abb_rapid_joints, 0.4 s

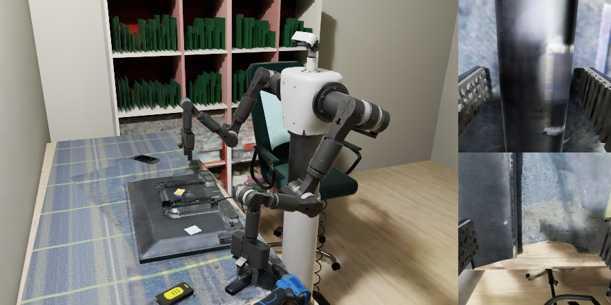R joints -68 75 101 -108 13 131 -7, 487 -430 119, 2 1 -100, 0 -100 -1, 80. L joints -112 -97 78 -93 13 107 -13, 528 543 20, 10 5 -99, 44 -90 0, 61. Camera 980 1619 903, -32 -88 -34, -94 34 0
T_ROB_R: MoveAbsJ [-68.4,75.1,101.4,-108.0,13.2,130.6,-7.0], vmax, fine, tool0;
T_ROB_R: g_MoveTo 80.0;
T_ROB_L: MoveAbsJ [-112.4,-96.7,78.5,-92.5,13.0,106.6,-12.8], vmax, fine, tool0;
T_ROB_L: g_MoveTo 60.6;

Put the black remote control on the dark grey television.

T_ROB_L: MoveAbsJ [-111.3,-95.5,79.9,-92.3,11.1,105.9,-14.6], vmax, fine, tool0;
T_ROB_L: g_MoveTo 28.4;
